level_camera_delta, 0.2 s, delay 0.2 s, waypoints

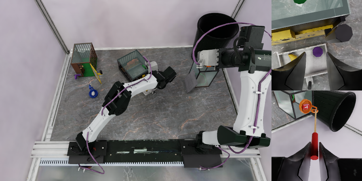R 352 555 481, -12 72 68, -4 -69 72, 14. L 65 901 590, -26 64 73, 93 -5 37, 37. Camera 949, -4 86 50, 100 4 0

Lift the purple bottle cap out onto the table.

R500487499505500499486 L498503500500500501501
